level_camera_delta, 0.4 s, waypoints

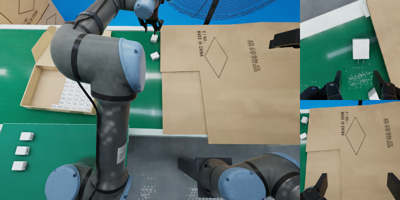R 353 337 255, 2 88 48, 100 1 -4, 87. L -1 729 653, 0 100 0, 93 0 -36, 49. Camera 760, -1 95 31, 100 1 0

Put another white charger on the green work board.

L520514519499497500500
